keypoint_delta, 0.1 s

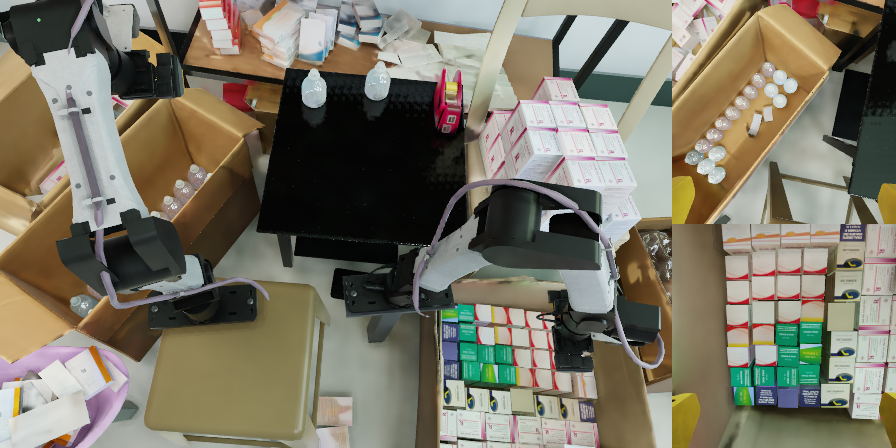R 477 914 186, 27 96 0, -6 1 -100, 94. L -286 583 491, -3 89 46, 99 -2 10, 94. Camera 1202, 3 91 41, 100 -3 0

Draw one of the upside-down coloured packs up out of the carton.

R495530507495503499492502499
